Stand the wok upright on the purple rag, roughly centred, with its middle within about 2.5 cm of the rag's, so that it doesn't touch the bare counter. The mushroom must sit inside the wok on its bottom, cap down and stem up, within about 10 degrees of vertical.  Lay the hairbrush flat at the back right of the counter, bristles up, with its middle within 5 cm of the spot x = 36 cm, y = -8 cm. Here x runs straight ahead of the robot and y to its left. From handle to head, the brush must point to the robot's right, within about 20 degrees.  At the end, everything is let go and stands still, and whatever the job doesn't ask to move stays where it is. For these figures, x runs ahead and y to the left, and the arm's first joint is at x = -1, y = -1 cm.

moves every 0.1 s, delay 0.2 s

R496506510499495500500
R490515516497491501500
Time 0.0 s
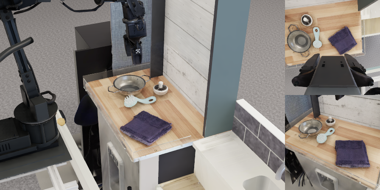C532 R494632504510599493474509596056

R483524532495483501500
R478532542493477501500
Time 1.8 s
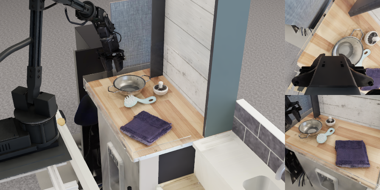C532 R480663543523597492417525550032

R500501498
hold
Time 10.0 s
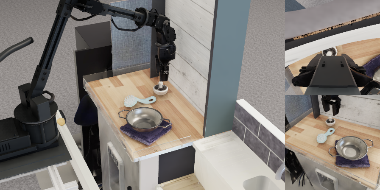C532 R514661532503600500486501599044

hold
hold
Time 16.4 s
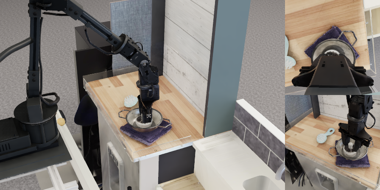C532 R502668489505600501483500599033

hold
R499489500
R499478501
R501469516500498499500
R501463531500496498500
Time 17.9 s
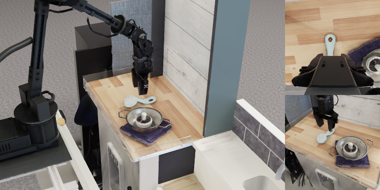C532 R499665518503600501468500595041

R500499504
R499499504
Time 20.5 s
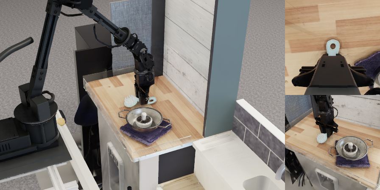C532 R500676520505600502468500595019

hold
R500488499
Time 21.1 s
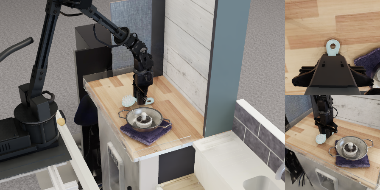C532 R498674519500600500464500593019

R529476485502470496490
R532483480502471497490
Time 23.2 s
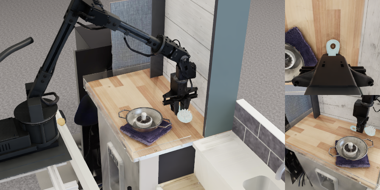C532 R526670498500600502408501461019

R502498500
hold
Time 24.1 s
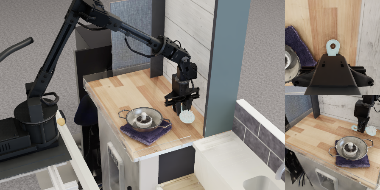C532 R528672498503600503408504462019

R498509500
R497507500
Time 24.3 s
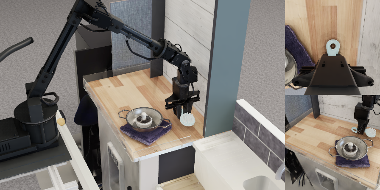C532 R528674498503600503408504461019

R498505499
R498503500
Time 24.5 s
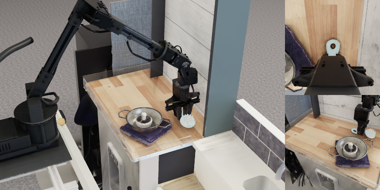C532 R528675498503600503408504461019

R498503500
R498503500
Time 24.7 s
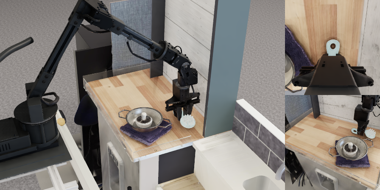C532 R528675498503600503408504461019

R498503500
R499502500
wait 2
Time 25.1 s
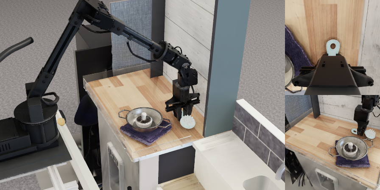C532 R528675498503600503408504461019

hold
R499501500500500501518
R499500500500500501518
R500501499500500500514
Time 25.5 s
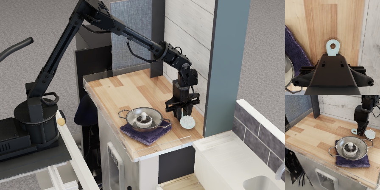C532 R528675498503600503408504461020

R500501500
hold
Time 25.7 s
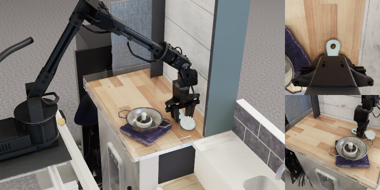C532 R528676498503600503408504461035

hold
hold
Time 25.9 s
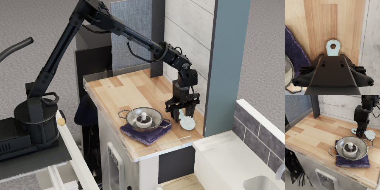C532 R528676498503600503408504461035

R500490500
R500480500
R501463500
R501452500
R500450499
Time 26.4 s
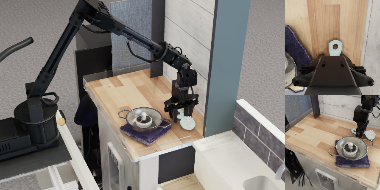C532 R526674498499600502408500461035

R497457498500501497500
R495469496
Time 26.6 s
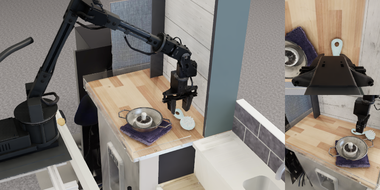C532 R525666498498600502408499461035

R495477496
R497486496
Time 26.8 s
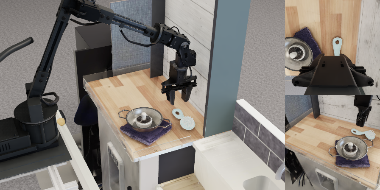C532 R524660498498600502408499461035

R499491498
R500495498
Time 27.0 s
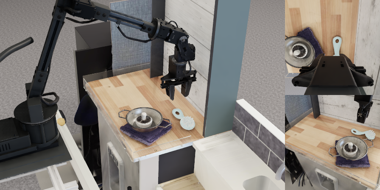C532 R524656498500600503408501461035

R500495498
R500495499
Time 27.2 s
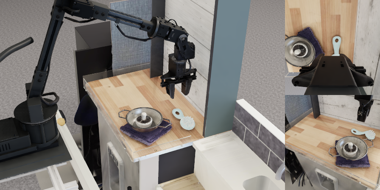C532 R524655498500600503408501461035

R500495498
R500496499
hold
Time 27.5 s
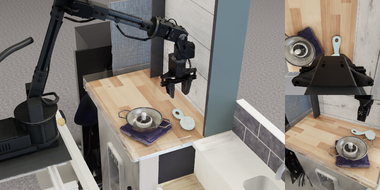C532 R524655497501600503408502461035

hold
hold
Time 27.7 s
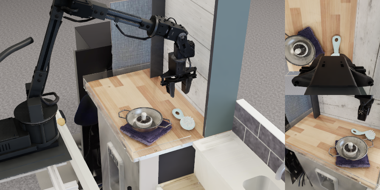C532 R524654497501600503408502461035

hold
hold
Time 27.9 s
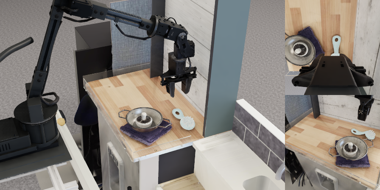C532 R524654497501600503408502461035

hold
hold
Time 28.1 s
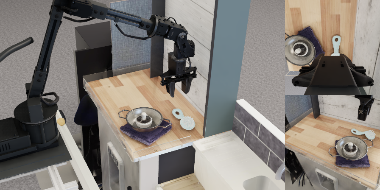C532 R524654497501600503408502461035

hold
hold
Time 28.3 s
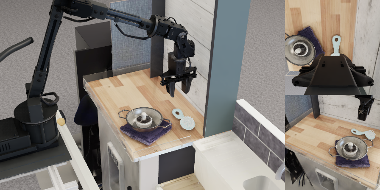C532 R524654497502600502408502461035

hold
hold
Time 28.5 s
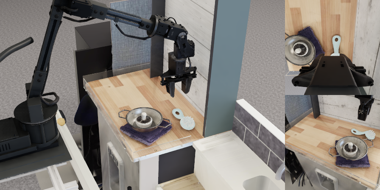C532 R524654497502600502408502461035

hold
hold
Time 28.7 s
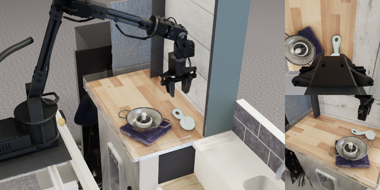C532 R524654497501600502408502461035

done
